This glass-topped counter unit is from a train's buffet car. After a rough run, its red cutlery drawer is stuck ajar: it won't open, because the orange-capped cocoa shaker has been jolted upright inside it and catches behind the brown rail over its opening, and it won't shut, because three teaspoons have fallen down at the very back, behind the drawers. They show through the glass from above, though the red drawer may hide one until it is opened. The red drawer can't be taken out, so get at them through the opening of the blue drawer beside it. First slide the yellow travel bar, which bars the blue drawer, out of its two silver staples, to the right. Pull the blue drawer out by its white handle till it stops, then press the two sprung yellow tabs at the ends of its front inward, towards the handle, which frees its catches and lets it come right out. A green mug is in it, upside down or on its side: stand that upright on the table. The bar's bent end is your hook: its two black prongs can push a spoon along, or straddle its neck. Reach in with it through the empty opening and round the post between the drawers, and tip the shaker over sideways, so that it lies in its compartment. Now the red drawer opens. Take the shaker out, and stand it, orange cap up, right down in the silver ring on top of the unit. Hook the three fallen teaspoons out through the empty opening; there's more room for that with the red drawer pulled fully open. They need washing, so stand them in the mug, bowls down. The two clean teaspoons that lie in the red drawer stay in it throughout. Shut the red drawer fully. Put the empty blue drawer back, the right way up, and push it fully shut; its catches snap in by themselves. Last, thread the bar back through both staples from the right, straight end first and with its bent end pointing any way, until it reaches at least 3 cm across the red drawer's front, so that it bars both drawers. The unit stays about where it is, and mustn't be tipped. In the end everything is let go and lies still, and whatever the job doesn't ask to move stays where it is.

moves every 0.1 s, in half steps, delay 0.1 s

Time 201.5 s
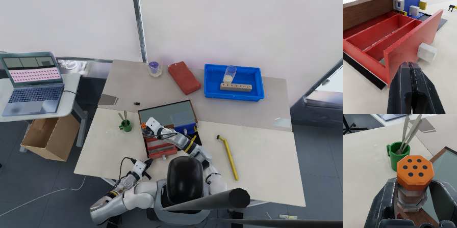C560 R469744367425548545552501586047e538723322 L481756332561527575578499437000e434714267

R490474505506500508500
R508462494506500506500
R525454481504498506500
R550458471498498500500 L497500514
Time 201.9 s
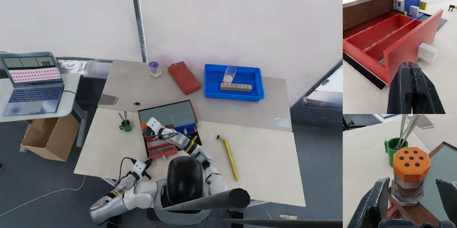C560 R471739367424545546552500586049e541724322 L481756332561527575578499437000e434714268

R564466470494500498500 L494500528
R545476477494500498500 L493502522
R547492485490500497500 L489506523
R560506492484502495500 L488504529
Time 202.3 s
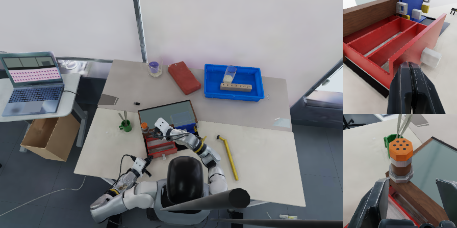C560 R480735363425549545552502585049e550724322 L480756336561526575577499437000e434716270

R578512495480502493500 L484504539500500504500
R556508495484502495500 L488504529
R556508495484502495500 L486504529
R564512494482502495500 L486504533
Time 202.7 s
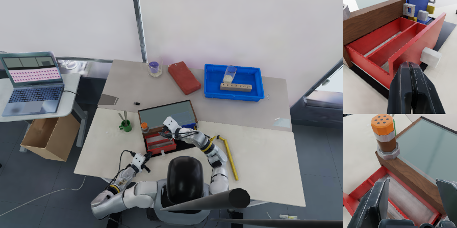C560 R491737364429556542554507584049e556723321 L479755341562526574577500436000e434717272

R582514497478502493500 L484502541
R556508495484500495500 L488504529
R556508495484502495500 L486504529
R562510496482502495500 L486502533
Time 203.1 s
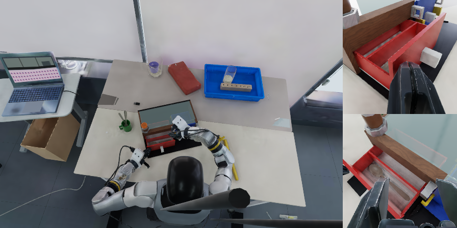C560 R503740363432564536556514582049e564721320 L478756347562526574577500436000e434719276

R582512499480506493500 L482502541
R556510497484502497500 L486504531
R556510497484504497500 L486502531
R564514498484506495500 L484502535
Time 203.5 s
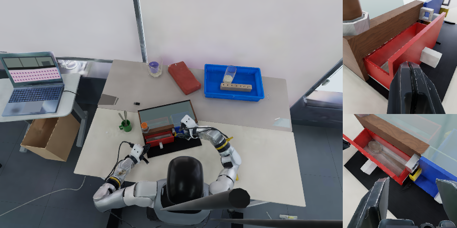C560 R514742362435569531558519579049e569718318 L477756352562526574577500436000e434720279

R584516503482512493500 L482502543
R560512502486508495500 L486502533
R562512502490512495500 L486502527
R568514502492516496500 L486500527
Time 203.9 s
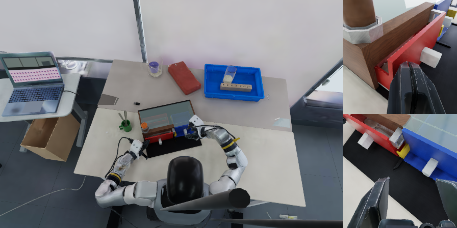C560 R525745362439574526562525574049e574715316 L475756357562527574577499436000e435722283

R586518501490522495500 L484498533
R560510502492516498500 L487498525
R560510504494520498500 L487498519
R570516502496526498500 L489498517
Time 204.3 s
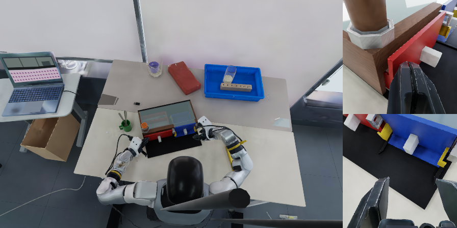C560 R537748361444578527570528566049e580714311 L474756361562527574577499436000e435723285

R586520501494532498500 L489498521
R562508504498522500500 L491496517
R558506505498522500500 L491496511
R568512500496526500500 L492496508
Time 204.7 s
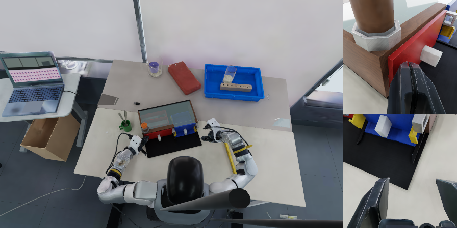C560 R548752360449580531578528556049e583715307 L474756362562527574577499436000e436724286

R584518499496534500500 L492494508
R560508502498524500500 L492494508
R560508504498524500500 L492494508
R570512502496528500500 L492494506
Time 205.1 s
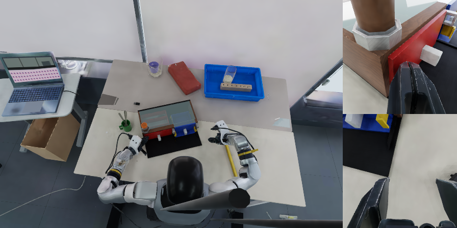C560 R559756359455582535586529543049e585715303 L474756362562527573577499436000e436724286

R584518499496532500500 L492494506
R566510500498524500500 L494494506
R558506503500520500500 L494494506
R554506501498518498500 L494496506
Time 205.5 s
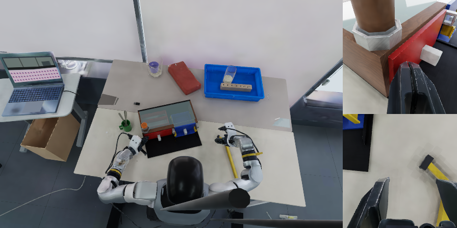C560 R568759359459583539590531530049e587715301 L474756362562528573576499435000e436724287

R554510499498520498500 L494496506
R548508497498516498500 L494496504
R542506498498514498500 L496494504
R538502500500512498500 L496494504
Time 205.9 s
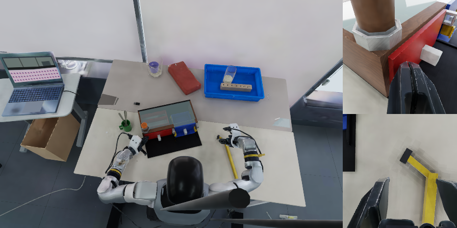C560 R575760359462583541592531522049e587715300 L474756362562528573576499435000e436724287

R534504498498512498500 L496496504
R532502500500510498500 L496496504
R534504498498510496500 L496496504
R532502498500510496500 L496496504
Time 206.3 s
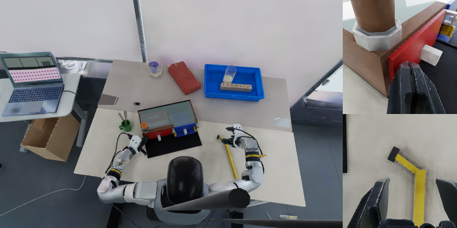C560 R578762358464584541593531518049e587714300 L474756362562528573576499435000e436724287

R526500498500508496500 L496496504
R520498499500506498500 L496496504
R518498499500506498500 L496496504
R516498499 L496496504
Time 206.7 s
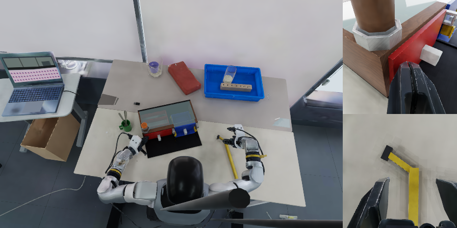C560 R580762358465584542594531516049e587714300 L474756362562528573576499435000e436724287

R514496499 L496496504
R514496501 L496496504
R510498501 L496496504
R508498500 L496496504
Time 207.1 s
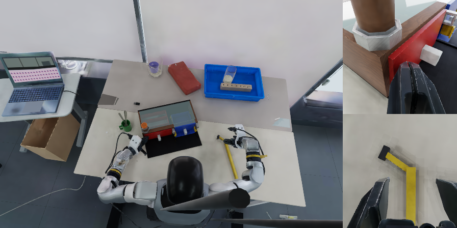C560 R581762358466584542594531515049e587714300 L474756362562528573576499435000e436724287

R502498500 L496496504
L496496504
L496496504
L496496504
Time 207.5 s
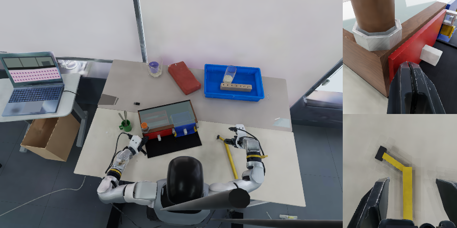C560 R582762358467584543594530514049e588714300 L474756362562528573576499435000e436724286

L496496504
L496496504
R498506498500498500475 L491488486
R496512498500498500475 L486480467
R496510500500498500486 L492480470
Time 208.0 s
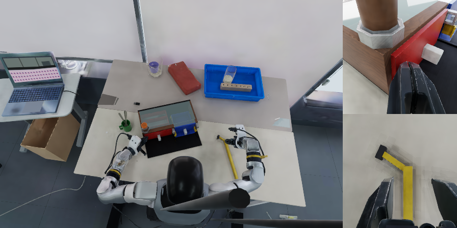C560 R582762358467584543594530514033e588714299 L471756362560528575578500438000e435723286

R490514501 L510482465502506496500
R490518499 L512488461500508496500
R490520499 L507490455498508496500
R492512500 L512492467498508496500
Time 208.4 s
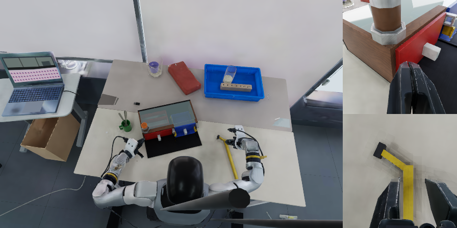C560 R581764358467584542594530514026e587715299 L468752358558527577580502440000e433718281

R490510503 L512494471498508496500
R492510502 L510498471498508496500
R490512501 L510500469496508496500
R492512500 L510500471496508496500
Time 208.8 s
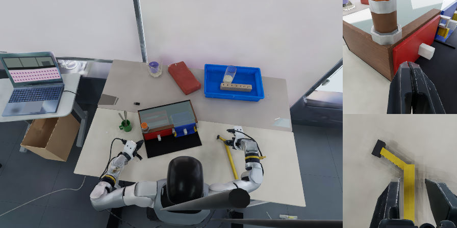C560 R580766358467584542594530515026e587716299 L467750355558526577580502440000e432715279

R492512500 L512500469496508498500
R492512502 L510500469496508496500
R494510500 L512502473496508496500
R496508500 L513504479496508496500
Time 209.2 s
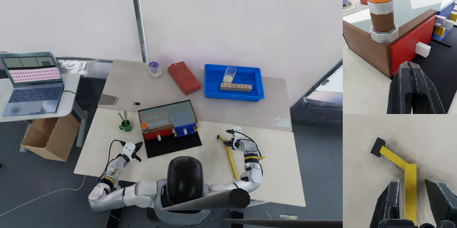C560 R580767358466584542594530515026e587717299 L467749352558526577580502440000e432713278

R498506500 L515508481496508498500
R496504500 L513510481496508498500
R496504500 L515512481494508498500
R496504500 L513512483494508498500
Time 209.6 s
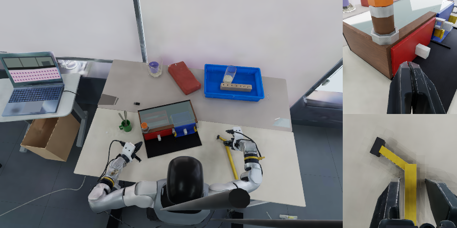C560 R580768358467584543594530515026e587717299 L467748352558526577580502439000e432712277

R496504500 L511510485496506498500
R498504500 L507510490
R498504498 L504506494
R500504498 L502502496
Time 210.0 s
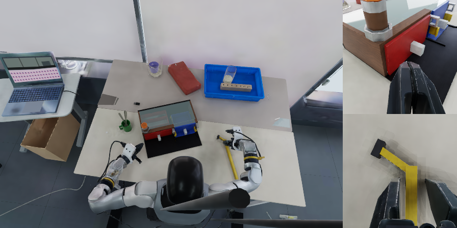C560 R579768358466584543594530515026e587718299 L468749350560526575578501437000e432712277

R500504498 L502500498
R500504498
R500504498
R500504498
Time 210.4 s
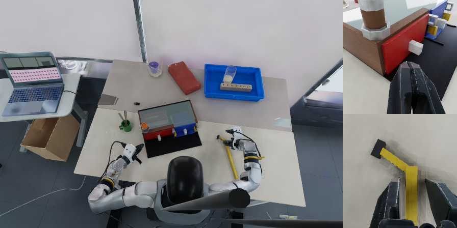C560 R579768358466584543594530515026e586718299 L468750350561527575578500437000e432712277

R500502498
R500502498500500500474
R500504496498500500474
R498500498500500502488
R500500498500500500489
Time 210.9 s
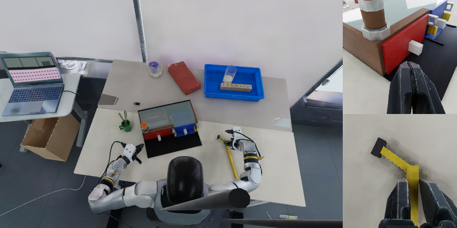C560 R579768358467584543594530515012e586718299 L468749350561527575578500437000e432712277

R500500498500500500489
R500500498500500500489
hold
hold
R502474502498506504490
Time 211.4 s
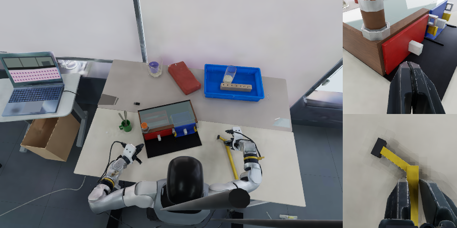C560 R579768358467584543594530515012e587718299 L468749350561527575578500437000e432712277

R506448506498512508490
R509444516499522518490
R512448531505530524490
R514466531506538530490
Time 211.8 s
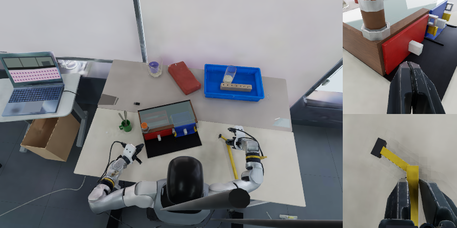C560 R581763358466584543593535506012e587716300 L468749350561527575578500437000e432712277

R514474531506538532490
R514474535510538531490
R516476535510538529490
R514476537512538529490
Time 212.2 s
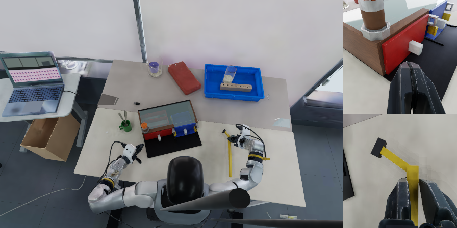C560 R583761361463577551586550486012e586716301 L468749350561526575578500437000e432712277

R514476537514538529490
R512476539516538531490
R514474541520538531490
R516478539520538529490
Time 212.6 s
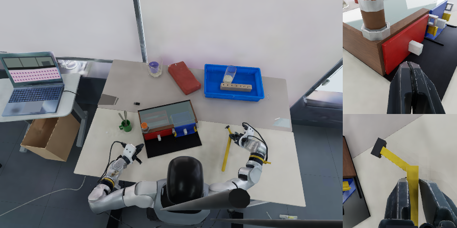C560 R586760366463569563571564471012e585718302 L468749350561526575578500437000e432712277

R518476539522536527490
R516472541524536527490
R518472539524538527490
R518472539525538525490
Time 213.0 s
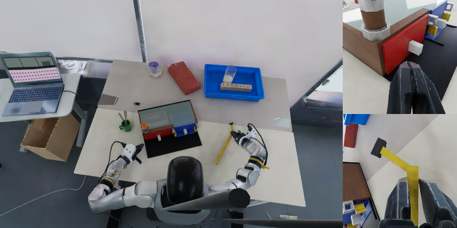C560 R588760370470557576550578462012e583723300 L468749350561526575578500437000e432712277

R518466541527538522490
R519464543531538520490
R520464541531538520490
R522464541531538518490
